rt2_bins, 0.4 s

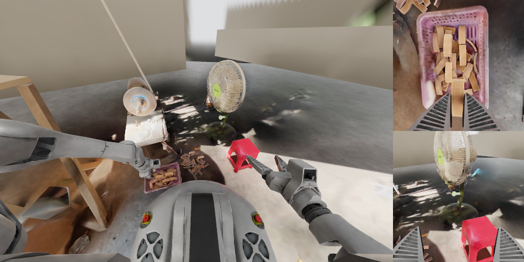R 341 -275 554, 93 -2 -38, -3 -100 -1, 119. L 432 350 201, 19 4 -98, -95 -24 -19, 19. Base. Camera 46 25 979, 75 0 -67, 0 -100 0

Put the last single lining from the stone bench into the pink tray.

0 128 128 128 128 128 128 2 138 149 51 136 123 130 255 128 128 128
